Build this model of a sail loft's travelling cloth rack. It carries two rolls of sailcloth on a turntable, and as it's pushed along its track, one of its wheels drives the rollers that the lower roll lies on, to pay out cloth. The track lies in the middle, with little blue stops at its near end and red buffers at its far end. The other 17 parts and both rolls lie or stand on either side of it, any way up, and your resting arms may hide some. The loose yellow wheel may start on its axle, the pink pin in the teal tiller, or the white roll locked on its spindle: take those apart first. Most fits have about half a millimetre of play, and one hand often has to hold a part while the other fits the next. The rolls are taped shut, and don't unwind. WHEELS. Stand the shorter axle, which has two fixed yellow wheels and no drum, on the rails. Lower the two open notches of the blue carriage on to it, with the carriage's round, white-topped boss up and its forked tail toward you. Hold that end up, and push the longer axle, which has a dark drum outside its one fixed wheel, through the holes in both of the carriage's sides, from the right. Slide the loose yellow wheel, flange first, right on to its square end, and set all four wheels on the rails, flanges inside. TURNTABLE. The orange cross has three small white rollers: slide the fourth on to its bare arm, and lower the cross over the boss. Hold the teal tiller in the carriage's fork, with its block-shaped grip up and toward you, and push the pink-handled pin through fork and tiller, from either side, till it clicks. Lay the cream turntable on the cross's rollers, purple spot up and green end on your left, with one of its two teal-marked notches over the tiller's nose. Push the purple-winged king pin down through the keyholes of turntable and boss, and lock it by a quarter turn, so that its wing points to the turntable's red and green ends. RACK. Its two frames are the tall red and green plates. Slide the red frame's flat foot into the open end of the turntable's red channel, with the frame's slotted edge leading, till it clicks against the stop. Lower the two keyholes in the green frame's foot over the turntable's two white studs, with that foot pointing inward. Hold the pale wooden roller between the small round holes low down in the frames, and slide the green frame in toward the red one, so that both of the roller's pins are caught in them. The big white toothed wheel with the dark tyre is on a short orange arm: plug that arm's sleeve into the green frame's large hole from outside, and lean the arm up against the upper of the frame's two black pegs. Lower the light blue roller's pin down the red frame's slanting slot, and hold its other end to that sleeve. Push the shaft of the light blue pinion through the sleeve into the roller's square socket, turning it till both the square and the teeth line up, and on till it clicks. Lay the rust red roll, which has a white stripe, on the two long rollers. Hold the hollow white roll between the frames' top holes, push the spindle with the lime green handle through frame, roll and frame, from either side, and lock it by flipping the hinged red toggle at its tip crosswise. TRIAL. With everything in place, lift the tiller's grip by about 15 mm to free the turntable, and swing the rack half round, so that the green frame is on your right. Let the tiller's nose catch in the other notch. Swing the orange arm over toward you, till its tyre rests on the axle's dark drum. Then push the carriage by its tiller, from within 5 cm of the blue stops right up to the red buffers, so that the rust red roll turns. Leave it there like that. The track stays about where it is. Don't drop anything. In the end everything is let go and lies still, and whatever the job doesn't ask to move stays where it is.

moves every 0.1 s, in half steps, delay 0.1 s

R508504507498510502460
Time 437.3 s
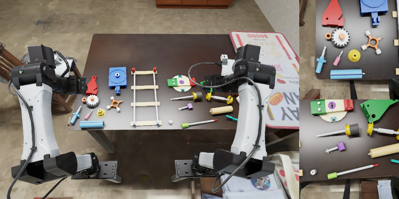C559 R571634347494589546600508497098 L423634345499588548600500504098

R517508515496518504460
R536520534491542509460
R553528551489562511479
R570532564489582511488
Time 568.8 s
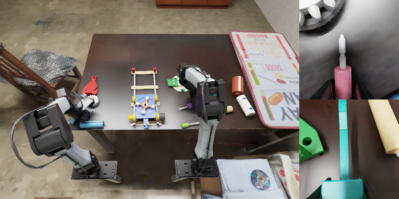C559 R582692374570571506502506400030 L413707345513596524589500454027

R467484492500490502490 L500498502500502500473
R434460476500476502490 L500498502500502498486
R404434464502466504490 L500498502500502500486
R383406449506456506490 L500498502500502500486
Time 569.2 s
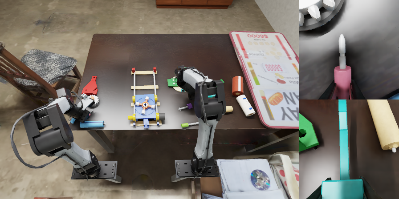C559 R575693370570571508509502400030 L413707345513596524589500454015

R382388441510450507490
R394392417504448506490 L500482502
R405406400498446504490 L500468500
R418420383494444502490 L502440502
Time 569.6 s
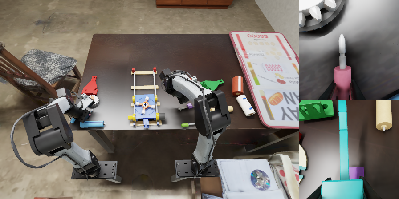C559 R555679361561573531536509407030 L413706346513596524589500454015

R428430374494440500490 L506418498
R443440363494436500490 L524398500500504504490
R455450359494432500490 L540388499500508506490
R456470375496430500490 L572398491496518506490
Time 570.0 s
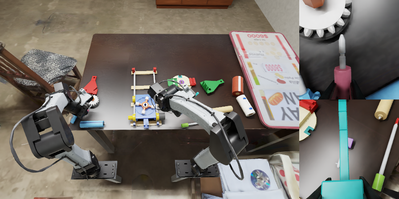C559 R542671341546574550566509425030 L415694349512596526586502450015

R453488391496428498490 L591410482490524505490
R429512426496432496490 L608440463486540497490
R405528452498436494490 L617458450483554491490
R386536469502442498490 L618474434485564483490
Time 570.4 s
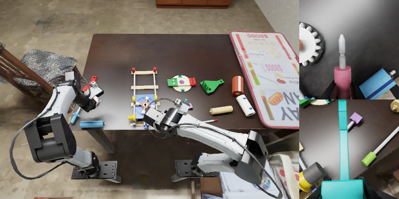C559 R531672326526575561589506455030 L432686349516597518574500433015

R372542476504444502490 L626476428486576477490
R376540472506448506490 L627474424488580471490
R380534470509450509490 L629474418488582467490
R394526467509456509490 L623484418486576469490
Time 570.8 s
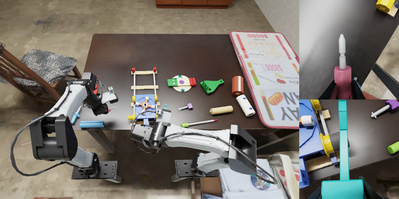C559 R513681320510575566598502483030 L451685340529596502541489410015

R404520468509460509490 L619496422482568473490
R422516475509468509490 L608520435479550485490
R438516478509476509490 L599542446478534497490
R457512489507484510490 L582546459482518503490
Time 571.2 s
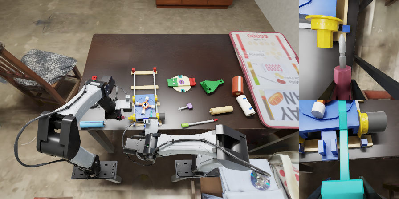C559 R502687314497574567600503501030 L469688330533593483508480402015

R468510494507490510490 L568544472488506507490
R478500501506494508490 L547532483492498506490
R480494501506494508490 L531526488494494506490
R484492499504494506490 L513516491496492504490
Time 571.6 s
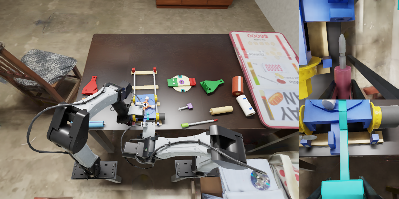C559 R500689314495573568600504503030 L480693327529593477502476403015

R488492499504496506490 L502508494496492504490
R488492499504496506490 L496504494496494502490
R488492497504496506490 L494504492496496504490
R490492499502496504490 L494504492496496502490
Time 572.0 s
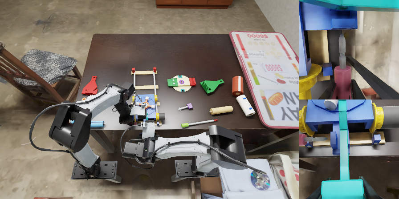C559 R499689314493573568600505504030 L481694327529593478504476403015

R494492500 L494504492
R496492502 L494504492
R498492502 L494504492
R498492502 L494502492
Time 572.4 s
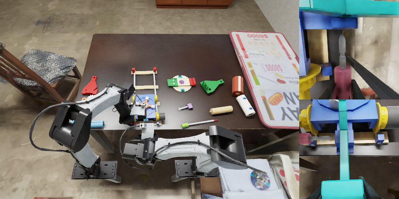C559 R498689313492573568600505506030 L481694327529593477505475403015

R498492502 L496500496
R498494502
R498494502
R498494502
R498494502
R498494502
R498494502
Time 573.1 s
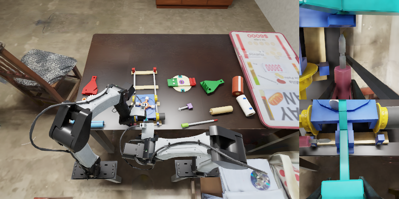C559 R498689313492573568600506506030 L481695326529593477505474404015

R498496502
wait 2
R498500500501500492490
R500502500503500484490
R500504500505502478490
R506512500504502470490
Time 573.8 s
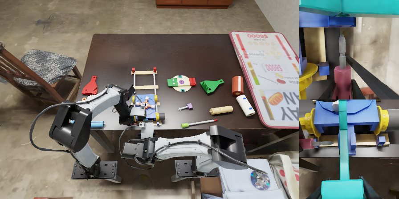C559 R497687314493572569600505506030 L481695326529593477505474404015

R514520497502502472490
R516520497503502480490
R516516497501502486490
R512516497501502488490
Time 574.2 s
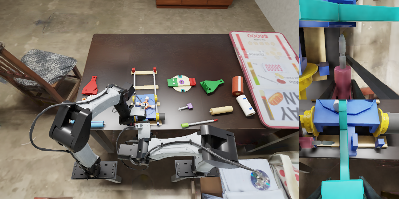C559 R497689314497571570600497507030 L481695326529593477505474404015

R510516497499504488490
R508516495499504490490
R506514496499504490490
R504512496499502492490
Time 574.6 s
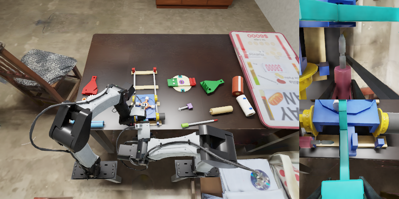C559 R497689314498571571600496506030 L481695326529593477505474404015

R502512496499502490490
R502512496499502490490
R504512496499502490490
R508512497499502492490
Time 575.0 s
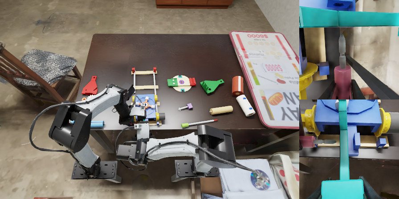C559 R496689314498571571600496507030 L480695326529593477505474403015

R510512497499502492490
R510512497499502490490
R510512497499502490490
R508510497499502492490
R508508495500502494490
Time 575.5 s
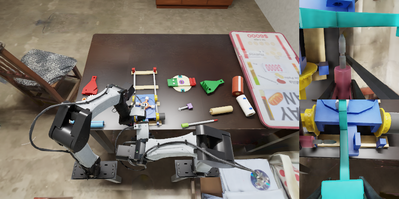C559 R496690314499570571600494506030 L480695326529593477505474404015

R508508495
R508508497
R508506497
R508506497
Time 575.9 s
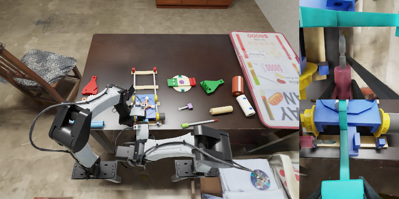C559 R496690314500570572600494506030 L480695326529593477505474404015

R506506498
R506506498
R506506498
R504506496
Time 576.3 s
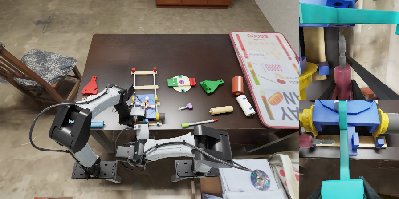C559 R496690314501570572600493506030 L480695326529593477505474404015

R502506496
R502506496
R502506498
R502506498
R502506498
R502506496
R502506496
R502506496
R502506498
R506498500497502508490
R508492503499502516490
R510490501497502522490
R512488499496500528490
R502488500496500526490
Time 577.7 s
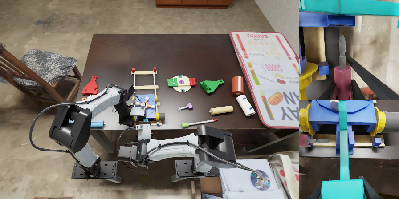C559 R499691313499572570600496506030 L480695326529593477505474404015

R492480506501500522490
R491482509503500516490
R489480511507500514490
R489480511507502514490
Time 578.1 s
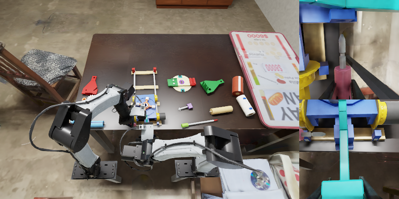C559 R499691312496573568600500505030 L480695326529593477505474404015

R489478513507502514490
R489480511507500514490
R491480511509500511490
R491482511508500507490
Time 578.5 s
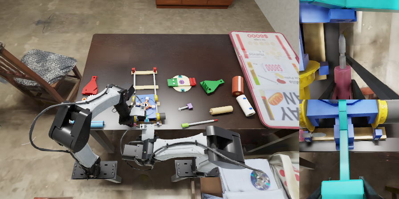C559 R499691312493574567600504505030 L480695326529593477505474404015

R491484511508500505490
R491488509508500503490
R492488506506500502490
R494490504
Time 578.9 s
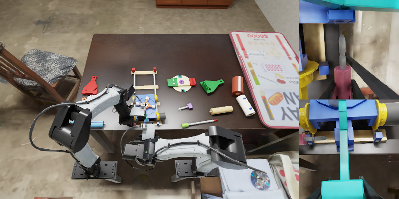C559 R499690313493572569600505505030 L480695326529593477505474404015

R494494502
R494494500
R494496500
R494496500
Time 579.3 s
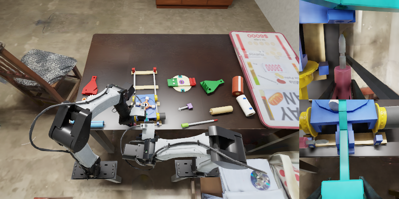C559 R499689314493571570600506505030 L480695326529593477505474404015

R494496500
R496498498
hold
hold
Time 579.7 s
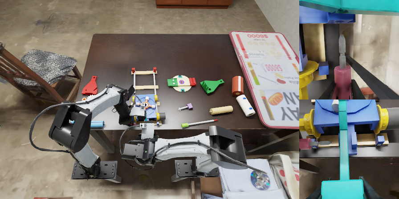C559 R498688314492571570600507505030 L480695326529593477505474404015

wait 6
R502504498501500490490
R500504498501498482490
R504508498500498474490
R510510497502498470490
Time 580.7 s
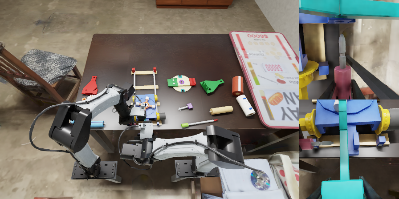C559 R496688314494572570600503505030 L480695326529593477505474404015

R516512497502498476490
R518514497503500482490
R516510499501500488490
R512510497501500488490
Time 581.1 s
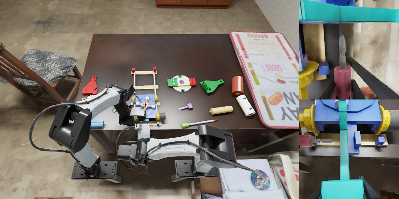C559 R497689314499571570600496506030 L480695326529593477505474404015

R510510497499500490490
R508510497499500490490
R508510495499500492490
R506510496499500492490
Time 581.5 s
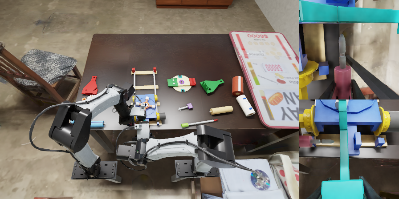C559 R496690314499571571600495506030 L480695326529593477505474404015

R506510496499500492490
R506510496499500492490
R508510495497500492490
R508510494497500492490
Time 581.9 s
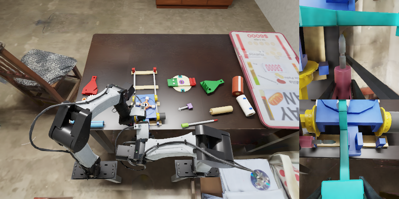C559 R496690314500571571600495506030 L480695326529593477505474404015

R508510494497500492490
R510510493497500492490
R510508495498500494490
R510508495
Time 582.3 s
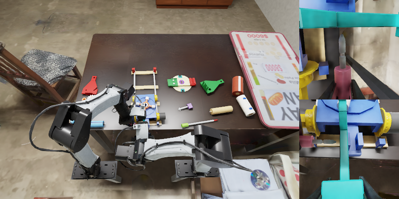C559 R496690314500570571600494506030 L480695326529593477505474404015

R510508495
R508508495
R508508495
R508508497
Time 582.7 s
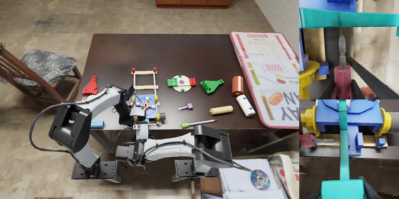C559 R496690314500570571600493506030 L480695326529593477505474404015

R508508497
R508506497
R508506497
R508506497
R508506497
R508506497
R506506498
R506506498
R506506498
R506506496
R506506496
R506504498
R506504500
R506504500
R506504498
R504504498
R504504498
R504504498
R504504498
R504504498
R504504498
R506498502500500504490
R508492503501500510490
R510490501499498516490
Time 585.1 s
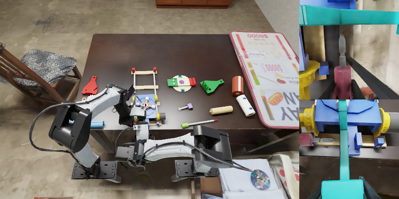C559 R497690313501569572599492506030 L480695326529593477505474404015

R508488501497498522490
R494488502498498524490
R494484504498500524490
R497476510504500524490
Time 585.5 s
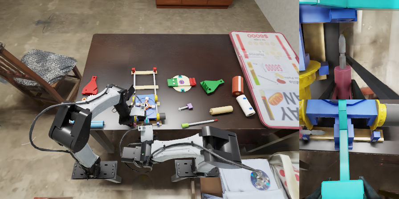C559 R500692312496572569600497508030 L480695326529593477505474404015

R495474512503502520490
R495474514507502516490
R493472518509502511490
R493470518511502511490
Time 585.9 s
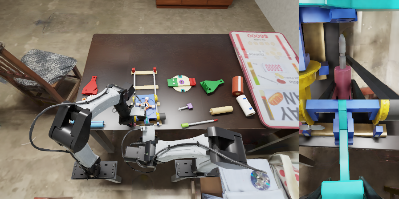C559 R500692311493575566600502509030 L480695326529593477505474404015

R493468518511504509490
R493468518511504509490
R493470518513504509490
R493470518513502509490
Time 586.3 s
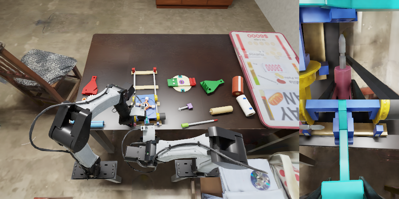C559 R500692311492575565600503509030 L480695326529593477505474404015

R493472518512502507490
R493476516512502505490
R493482514512502503490
R493484512512502503490
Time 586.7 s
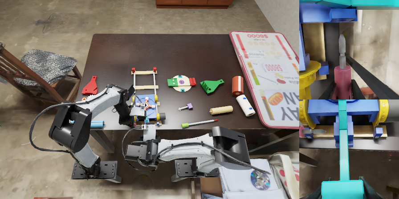C559 R500691311491574566600505508030 L480695326529593477505474404015

R493486512510502503490
R495490508506502502490
R494492504
R484500495496498506490
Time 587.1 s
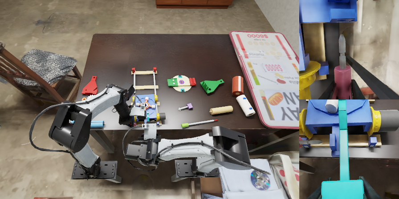C559 R502688314494570572600502506030 L480695326529593477505474404015

R477504489495496508490
R477504489493496510490
R477504489493498510490
R479504491495498508490
R481504491495498508490
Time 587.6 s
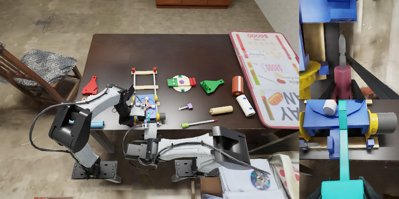C559 R502688314494570571600502506030 L480695326529593477505474404015

R486504493494498506490
R490504495
R494502496
hold
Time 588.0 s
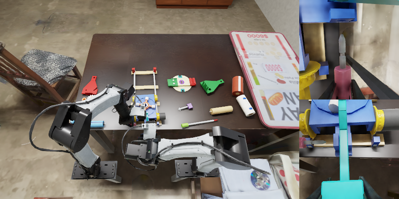C559 R500689313491571570600506507030 L480695326529593477505474404015

hold
hold
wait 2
R502502500501500508490
R500504500499500516490
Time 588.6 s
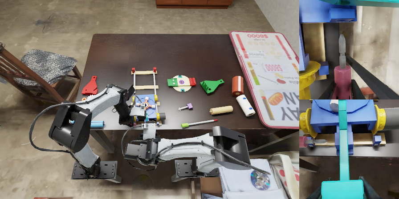C559 R500689313491571569600506507030 L480695326529593477505474404015

R502506500499500522490
R508510499498500524490
R510510499499500518490
R506512500499500512490
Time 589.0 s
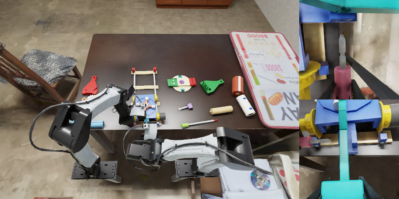C559 R499689313483570569598516507030 L480695326529593477505474404015

R508512501500500506490
R512512501
R516510501
R520510503
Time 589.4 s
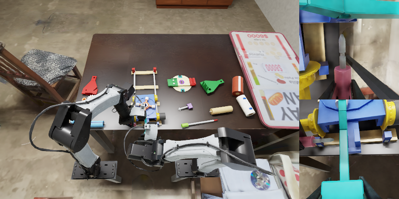C559 R498690313481570569598519508030 L480695326529593477505474404015

R522510503
R522510503
R524510500
R526510500
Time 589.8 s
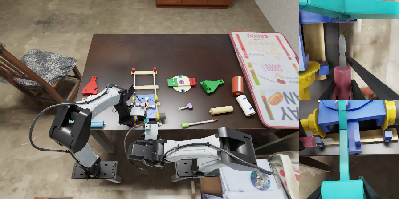C559 R498690313480570569598520508030 L480695326529593477505474404015

R526510500
R524510502
R522510503
R522510503
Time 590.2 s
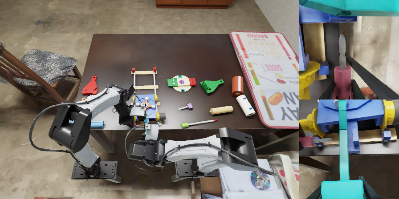C559 R499690313480569569597521508030 L480695326529593477505474404015

R518508503
R514508501
R508504501
R506504502
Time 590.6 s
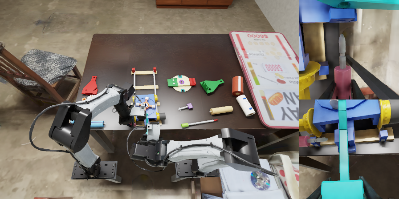C559 R500691313480569569597521508030 L480695326529593477505474404015

R506502502
R504502502
R504500502
R504500500
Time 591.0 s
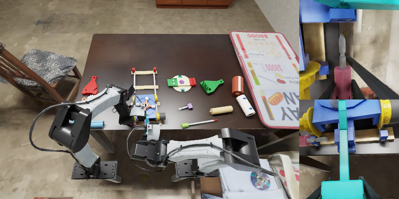C559 R500691313480570569598521508030 L480695326529593477506474404015

R504500502
R504500500
R504500500
R504500500
R504500500
R504500500
R500502498500500496490 L506502496500496500490
R496504496500498494490 L510504493500492500490
R496508496499498490490 L508504495500492500490
R494510498499498488490 L508504495
R494512498499498482490 L508504499
R496514496499498480490 L508504499
